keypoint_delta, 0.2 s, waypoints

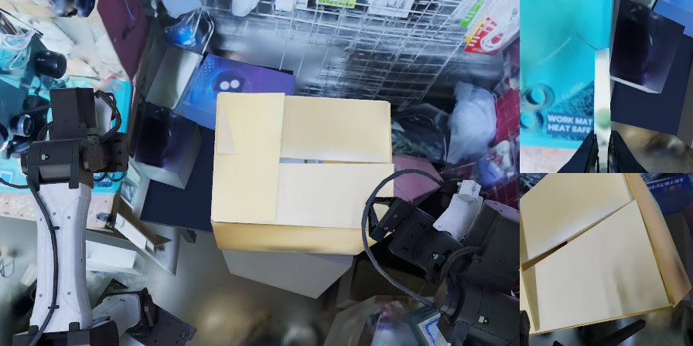R 206 700 190, -28 68 67, 79 56 -23, 98. L -279 804 344, -9 89 45, 100 7 5, 9. Camera 1054, 0 94 35, 100 0 0

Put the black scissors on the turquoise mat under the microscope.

R454515568460442482404498486 L457572545497495509515497511
